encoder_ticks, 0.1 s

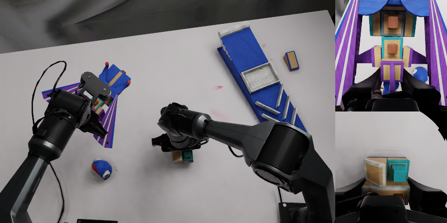R joints 52 119 -84 -3 60 55, 243 17 41, 1 -1 -100, -1 -100 1, 63. L joints -13 82 -65 21 66 16, 303 268 213, 35 23 -91, -61 -68 -41, 31. Camera -4 -1 843, 42 6 -91, -8 -99 -10
2643,3402,1094,2018,2729,2672,63,1897,2981,1308,2291,2796,2230,31

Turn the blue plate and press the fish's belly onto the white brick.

2643,3415,1056,2033,2758,2810,22,1897,2981,1308,2291,2796,2230,0
